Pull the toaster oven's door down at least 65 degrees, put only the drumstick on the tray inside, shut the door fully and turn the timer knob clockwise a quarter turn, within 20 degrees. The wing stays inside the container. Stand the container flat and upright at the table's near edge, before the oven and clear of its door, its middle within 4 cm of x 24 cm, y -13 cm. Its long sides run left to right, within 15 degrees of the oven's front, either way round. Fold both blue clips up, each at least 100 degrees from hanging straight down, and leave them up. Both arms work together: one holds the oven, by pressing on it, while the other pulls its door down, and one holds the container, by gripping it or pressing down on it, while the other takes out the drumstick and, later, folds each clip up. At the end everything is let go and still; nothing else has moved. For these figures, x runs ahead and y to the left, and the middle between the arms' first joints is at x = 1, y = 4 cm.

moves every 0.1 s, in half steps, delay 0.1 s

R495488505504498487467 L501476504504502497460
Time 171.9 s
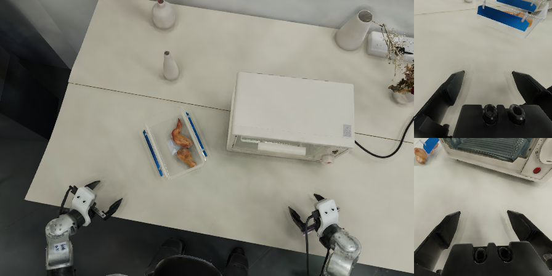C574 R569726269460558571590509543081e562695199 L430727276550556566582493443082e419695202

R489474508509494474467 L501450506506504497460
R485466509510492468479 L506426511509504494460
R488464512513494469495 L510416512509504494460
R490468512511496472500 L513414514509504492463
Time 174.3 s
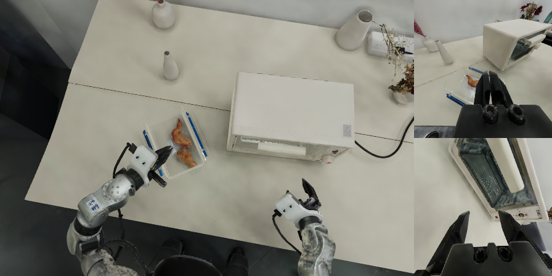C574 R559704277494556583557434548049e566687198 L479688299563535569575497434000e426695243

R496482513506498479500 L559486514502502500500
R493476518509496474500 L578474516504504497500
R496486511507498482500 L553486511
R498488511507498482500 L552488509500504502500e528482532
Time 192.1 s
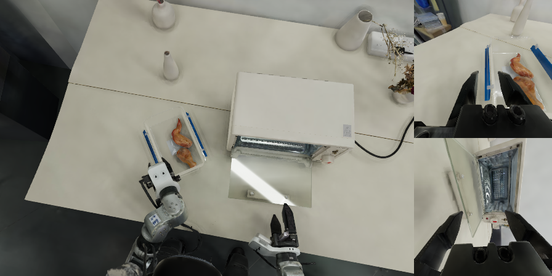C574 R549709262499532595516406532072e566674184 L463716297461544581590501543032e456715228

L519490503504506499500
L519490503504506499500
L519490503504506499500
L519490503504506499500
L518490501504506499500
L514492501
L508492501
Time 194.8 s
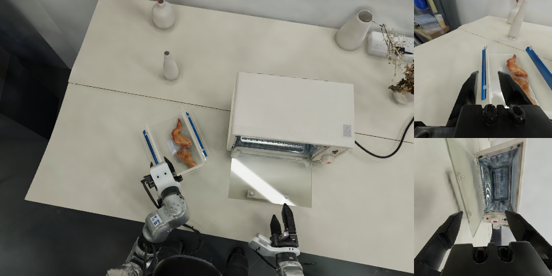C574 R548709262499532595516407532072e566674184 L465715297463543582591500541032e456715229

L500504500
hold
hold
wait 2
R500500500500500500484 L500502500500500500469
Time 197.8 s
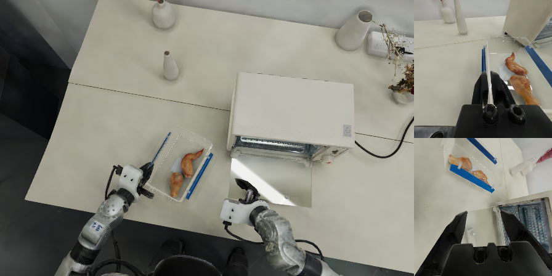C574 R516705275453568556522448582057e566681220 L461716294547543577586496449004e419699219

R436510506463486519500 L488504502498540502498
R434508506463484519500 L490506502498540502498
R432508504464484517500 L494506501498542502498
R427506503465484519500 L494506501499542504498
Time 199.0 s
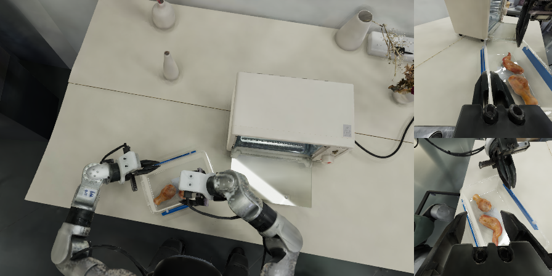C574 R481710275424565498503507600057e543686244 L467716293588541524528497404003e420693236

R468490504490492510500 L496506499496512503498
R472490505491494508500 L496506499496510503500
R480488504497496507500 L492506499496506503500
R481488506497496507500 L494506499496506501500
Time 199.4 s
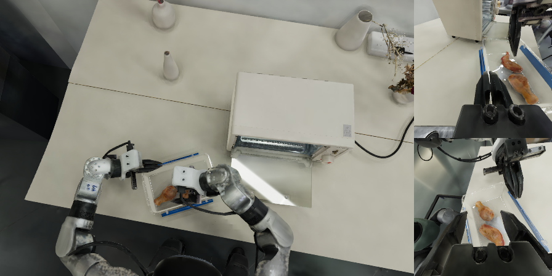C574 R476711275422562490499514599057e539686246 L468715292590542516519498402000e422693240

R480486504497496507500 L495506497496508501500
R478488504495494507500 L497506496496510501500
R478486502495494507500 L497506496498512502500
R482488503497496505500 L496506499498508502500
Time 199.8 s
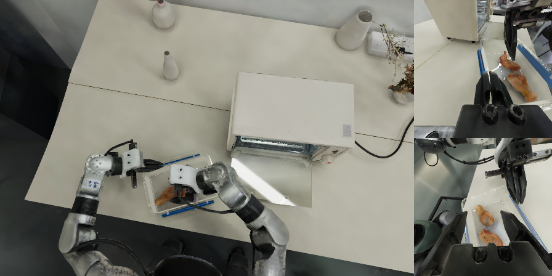C574 R474711275421559486496518598057e536686246 L469715292591541509512497401000e423693242

R489488504 L492504499
R491486504 L490504500
R492486503 L490504502
R492486501 L490504502
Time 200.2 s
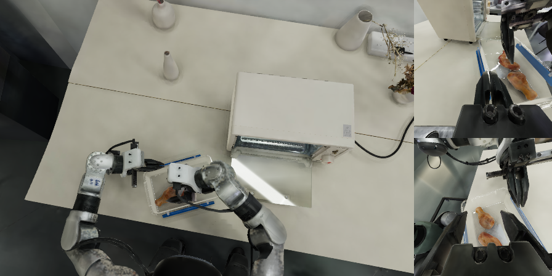C574 R473711275420558485496520598057e535686247 L469715291591541506508498400000e424693243

R492486501 L490504502
R492486503 L490504500
R492486503 L490504500
R492486503 L490504502
R492486501 L490504502
R492484501505496503500 L490504502
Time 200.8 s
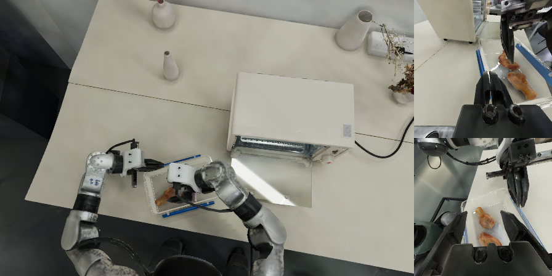C574 R473711275420558485496520598057e535686247 L469715291591541506508498400000e424693243

R494488501 L490504500
R494488501 L490504502
R494490503 L490504502
R496492503 L490504502
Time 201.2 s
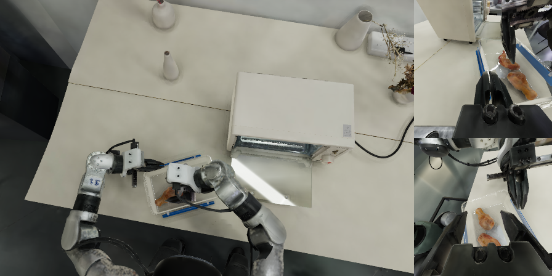C574 R472710275420558484495519598057e535686247 L469715291591541506508498400000e424693243

R496492503 L490504502
R496492501 L490504502
R496492501 L490504502
R496492501 L492504501
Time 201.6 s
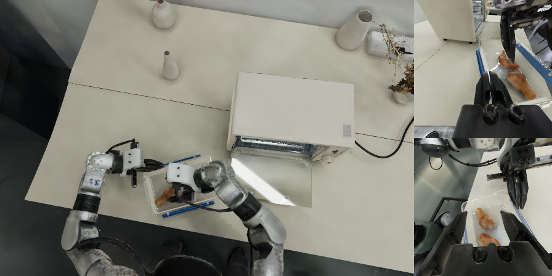C574 R472710275420558484495519598057e535686247 L469715291591541506507498400000e424693243

R496492501 L492504501
R496492501 L492504501
R496492501 L492504501
R496492503 L492504501
R496494501 L494504501
R498496500 L494504501
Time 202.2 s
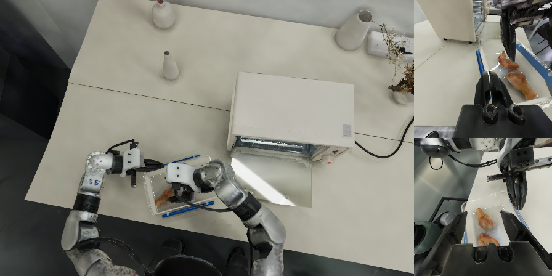C574 R472710275420558484494518598057e535685247 L469715291591541506508498400000e424693243

L494504501
L494504501
L494504501
L494504501
L494504501
L492492501496490511532
L490480500495484519532
L489480494494480525524
L496474499500478522506
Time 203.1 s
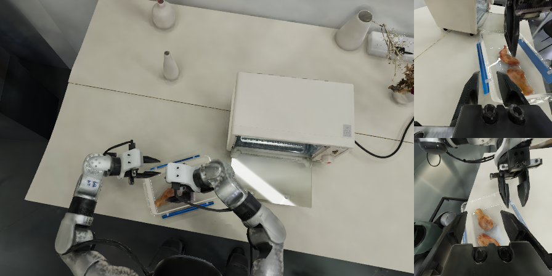C574 R472709275420558484494518598057e535685247 L466717290585551509514493401029e421690241

L496480503502478522500
L496488503501482518500
L499490504504486511500
L501490506505492505500
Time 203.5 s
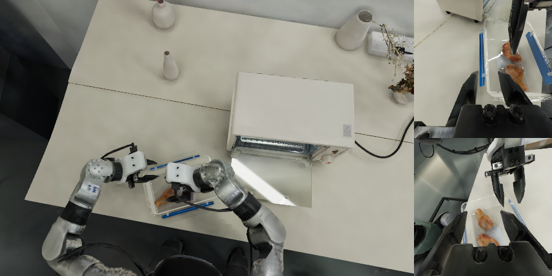C574 R472709275420558484494518598057e535685247 L464718289575564516526493404032e417686238

L503492508506496499500
L504494509508498497500
L504496509508500497500
L504492509508500497500
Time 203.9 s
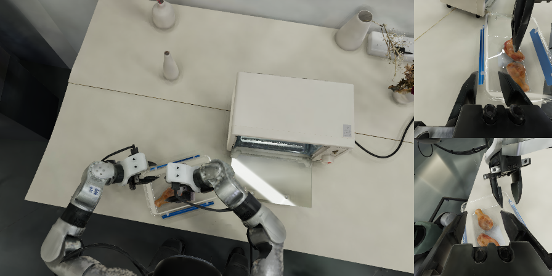C574 R472709275420558484494518598057e535685247 L464720288573566518529494405032e417686237

L502488510506500497500
L502484510506500497500
L502484510506500497500
L504484509508500497500
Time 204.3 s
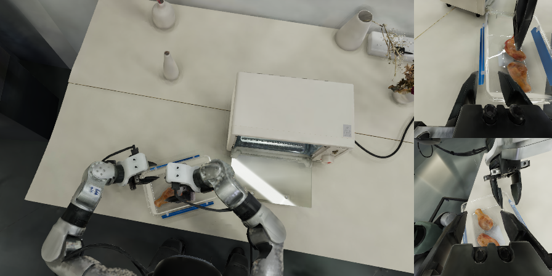C574 R472709275420558484494518598057e535685247 L464720288573566518529494405032e417686237

L504484509508500497500
L504484509508500497500
L504484509506500497500
L504484509506500497500
L502486510506500497500
L501488508
L501486508
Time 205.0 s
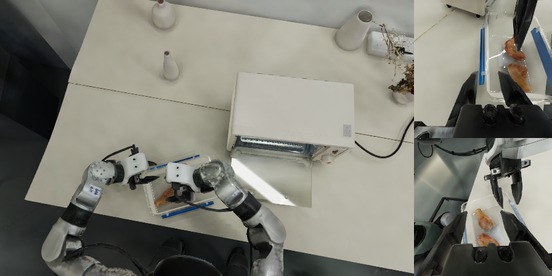C574 R472709275420558484494518598057e535685247 L464720289573566518529494404032e417686237

L503486508
L503486508
L503488508
L503488508
L503486508
L503486508
L503486508
R504500501508488501500 L503486508
R509500503514474499500 L503486508
R515504505522462498500 L501488506
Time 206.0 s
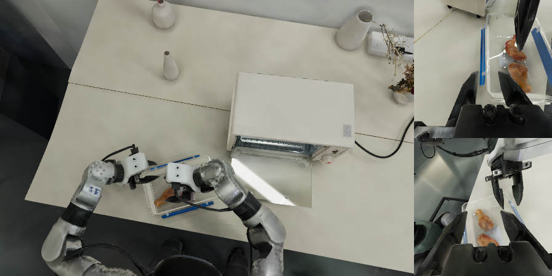C574 R472708275420556481487515598057e534685248 L464719289573566519529495404032e417686238

R519510505524460498500 L501492504
R517512503522464498500 L502494502
R514510501518470497500 L502496502
R511510502511482496500
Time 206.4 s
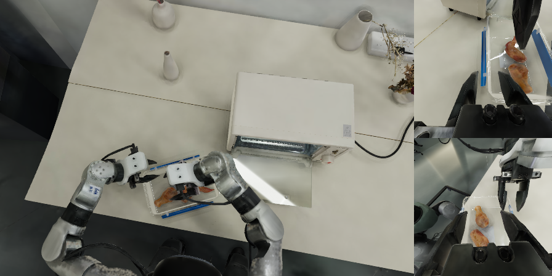C574 R474708276424558472469504595057e533683249 L465719290573565519529496404032e417686238

R508508501506490497500
R506508501
R504506499
R504506499
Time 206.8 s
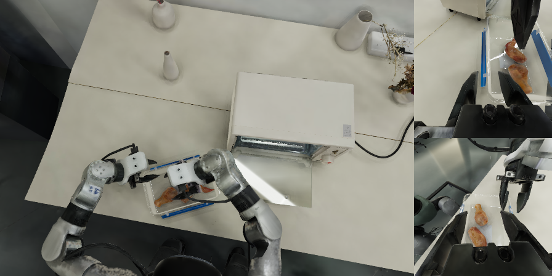C574 R474708276425559470463501593057e532682249 L465719290574565519529496404032e417686238

R504506499
R504506499
R502506500
R502506500
R504506499
R504506499
R504506499
R504506499
R500526498504500489500 L498500500500500500468
R497544496507500482500 L498500500500500500468
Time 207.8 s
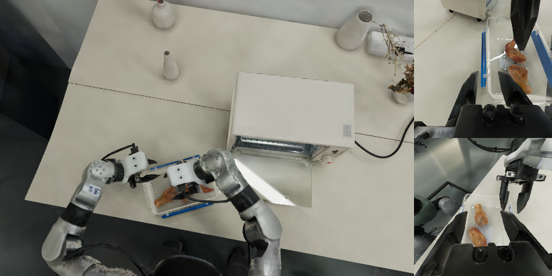C574 R474708276426560470463501593057e531682249 L465718290574565520529496404026e417686238

R495560495508500478500 L498500500500500500481
R495566493506500477500 L500500500500500500495
R499550494505500483500 L500500500500500500495
R502546498502502487500 L500500500500500500495
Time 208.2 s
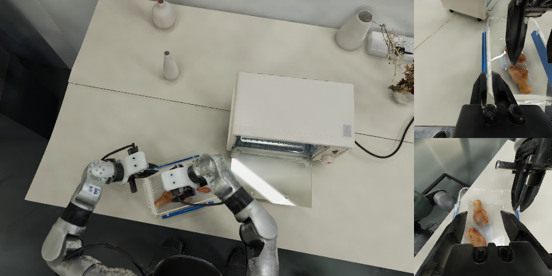C574 R472716275432568472462500593057e529683249 L465718290574565520529496404007e417686238

R504544499501502492500
R502536500501500494500
R502532498
R502530498e498500500
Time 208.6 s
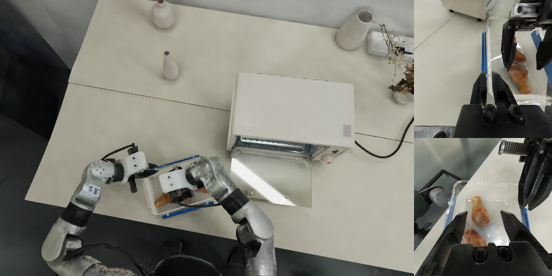C574 R471721275434570473463501593057e528685249 L465718290574565520529496404007e417686238

R501532496e498502500
R503526495
R502522498
R499522496
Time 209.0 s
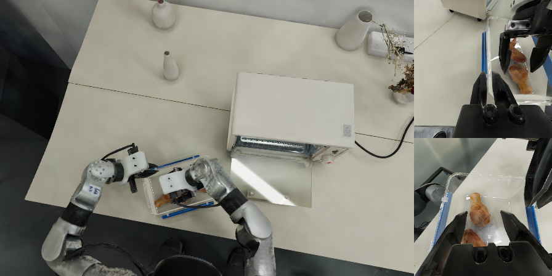C574 R471724275435571474463500593057e527685249 L465718290574565520529496404007e417686238

R499524496
R501522496
R506518497
R506514497
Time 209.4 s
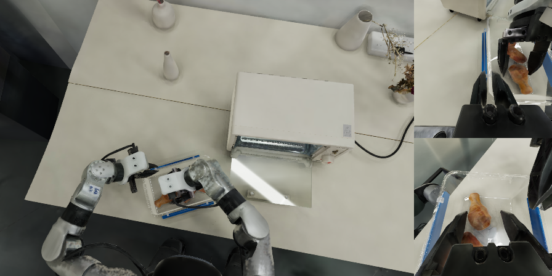C574 R470726274434570473463500593057e526686248 L465718290574565520529496404007e417686238

R506512497
R505512495
R506512497
R506512497
R506510497
R505510495
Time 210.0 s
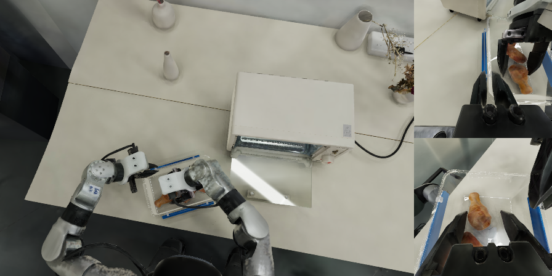C574 R470727275434570474463500593057e526686248 L465718290574565520529496404007e417686238

R505510495
R505510495
R508512497
R508512497
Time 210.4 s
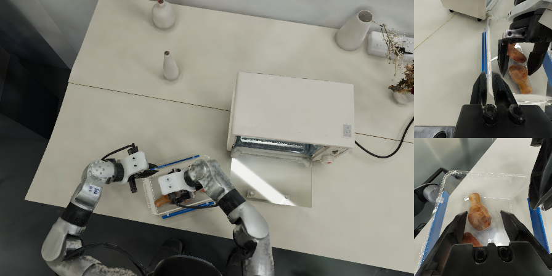C574 R471727274434570473463501593057e526686248 L465718290574565520529496404007e417686238

R506508497
R504506497
R504506499
R504508499
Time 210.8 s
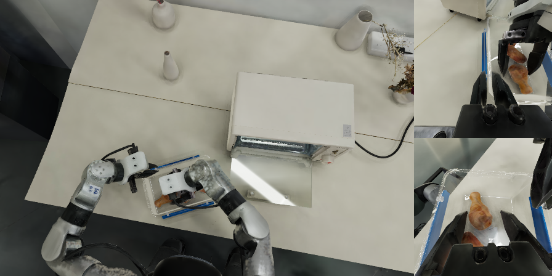C574 R471727274434570473463501593057e526686248 L465718290574565520529496404007e417686238

R504508497
R504506497
R502506498
R502506498
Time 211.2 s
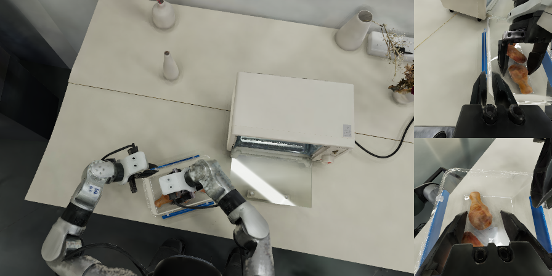C574 R471727274434571473463501593057e526686248 L465718290574565520529496404007e417686238

R504506497
R504506499
R504506499
R504506497500500498460
R504506497500500498460
R504506497500500498460
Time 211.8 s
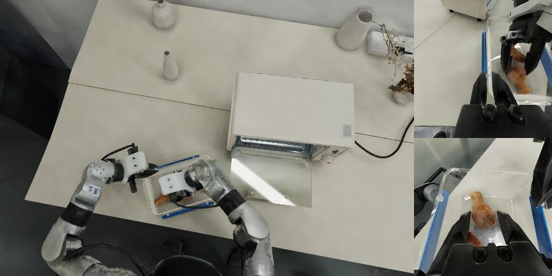C574 R471727274434571473463501593042e526686248 L465718290574565520529496404007e417686238

R502506500500500498460
R504506499500500498460
R504506499500500498460
R504506497
R504506499
R504506499
R504506497
R504484497
R504462499
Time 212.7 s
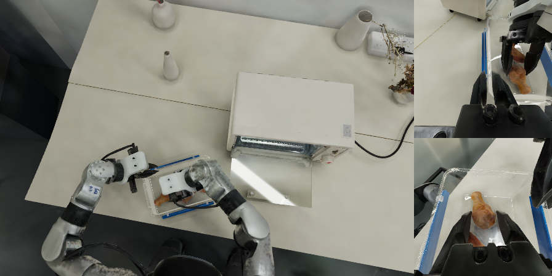C574 R471727274434571474463501593041e526686248 L465718290574565520529496404007e417686238

R509432503497500505490
R509410503494498513490
R515406503492498522490
R519408505490498524490
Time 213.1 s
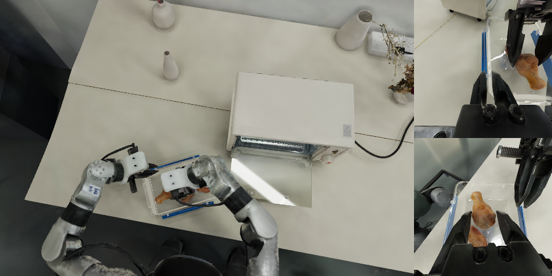C574 R473716275433569473464501593041e530682249 L465718290574565520529496404007e417686238

R511438504493500518490
R502466502496500511490
R498488498
R500492500
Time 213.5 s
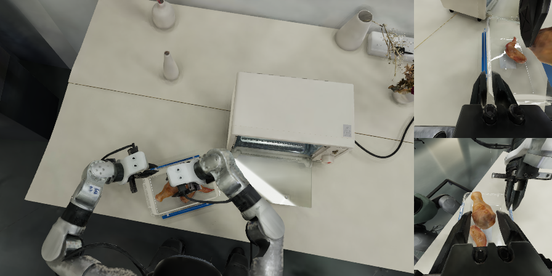C574 R475707276427562471464501593041e533680250 L465718290574565520529496404007e417686238

R500494500
R500496500
R500496500
R500496500
R500496500
R500496500
R500496500
hold
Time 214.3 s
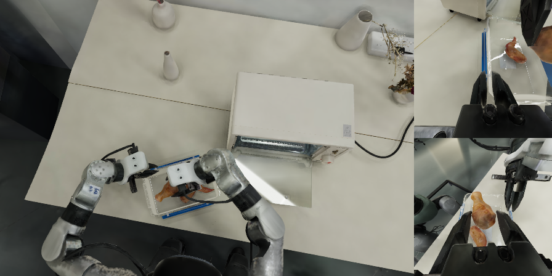C574 R475707276427561470464501593041e533680250 L465718290574565520529496404007e417686238

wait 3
R520498509511508496490
R541496515521518490490
R557496520528526487490
R554496519530526484490
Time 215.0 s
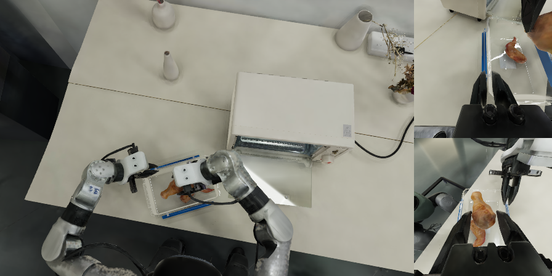C574 R480706277427565480470495595041e539679248 L465718290574565520529496404007e417686238

R557496522534528486490
R557496524534528486490
R559496524536530485490
R558494526536530485490
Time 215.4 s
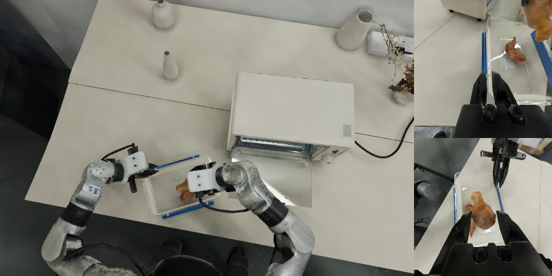C574 R491705280431572504484480597041e549678243 L465718290574565520529496404007e417686238

R564494527536530483490
R564492529536530483490
R567492531536530485490
R569494532536530485490
